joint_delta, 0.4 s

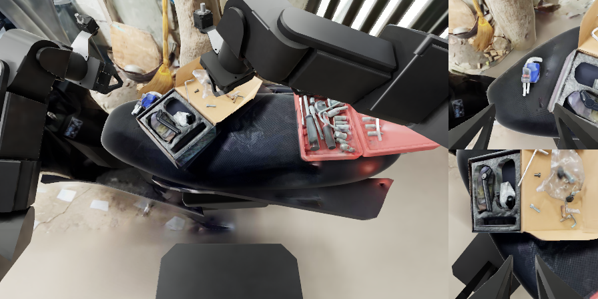R joints -66 16 74 -105 -60 -42 86, 541 31 211, 23 26 -94, 65 -76 -5, 25. L joints 27 -33 -5 90 38 -19 -78, 632 325 159, 57 -17 -80, -40 -91 -9, 68. Torso joints 80. Base. Camera 219 27 512, 50 0 -87, 0 -100 1

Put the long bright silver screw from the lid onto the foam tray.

R500500500500500500500501 L500500500500500500500502 B520498502
